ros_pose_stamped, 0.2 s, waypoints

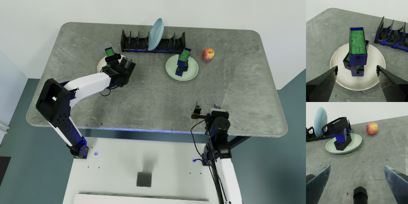R 236 -279 120, 96 9 -27, 4 -98 -19, 88. L 410 179 158, 78 36 -51, 42 -91 0, 65. Camera -187 -29 920, 47 1 -89, 5 -100 2
right_pose: {position: {x: 0.2364, y: -0.2789, z: 0.1196}, orientation: {x: -0.796, y: 0.039, z: -0.597, w: 0.087}}
right_gripper: {position: 0.0878}
left_pose: {position: {x: 0.4098, y: 0.1794, z: 0.1581}, orientation: {x: -0.849, y: -0.186, z: -0.482, w: 0.108}}
left_gripper: {position: 0.0646}

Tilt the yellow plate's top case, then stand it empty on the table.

left_pose: {position: {x: 0.4288, y: 0.1855, z: 0.1481}, orientation: {x: -0.848, y: -0.193, z: -0.481, w: 0.112}}
left_gripper: {position: 0.0640}
